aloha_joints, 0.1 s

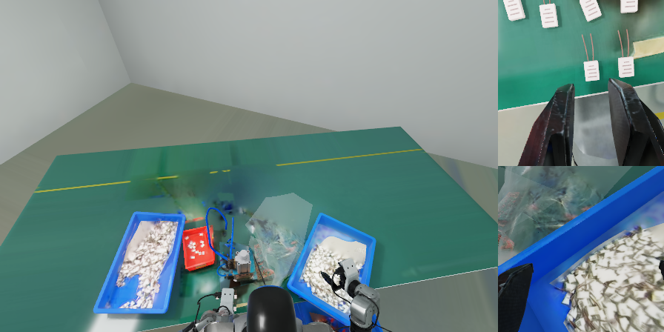R joints 1 -44 -49 -39 9 81 76, 229 -272 197, 72 37 -59, 40 -91 -9, 82. L joints 12 57 -28 -56 -101 37 81, 105 135 31, 31 -1 -95, -3 -100 0, 19. Camera -49 69 1094, 67 -1 -74, 1 -100 2
[0.207, 0.992, -0.497, -0.980, -1.770, 0.648, 1.421, 0.23, 0.020, -0.769, -0.848, -0.685, 0.152, 1.415, 1.330, 1.00]

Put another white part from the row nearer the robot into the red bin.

[0.200, 0.989, -0.498, -0.971, -1.769, 0.650, 1.413, 0.23, 0.020, -0.769, -0.848, -0.685, 0.152, 1.415, 1.330, 1.00]
